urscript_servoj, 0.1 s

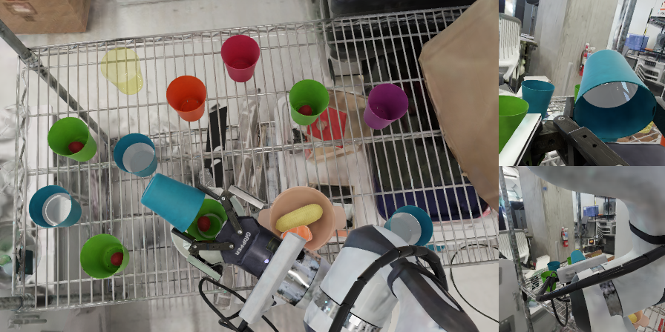R joints -30 56 16 -109 101 102 0, 656 82 146, 58 81 8, 78 -58 23, 75. Camera 531 -2 855, 25 -2 -97, -8 -100 0
servoj([-0.5239, 0.9711, 0.2748, -1.8952, 1.7685, 1.7831, -0.0054])
rq_move(39)

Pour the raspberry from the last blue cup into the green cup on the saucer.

servoj([-0.5261, 0.9630, 0.2770, -1.8995, 1.7664, 1.7907, -0.0026])
rq_move(156)
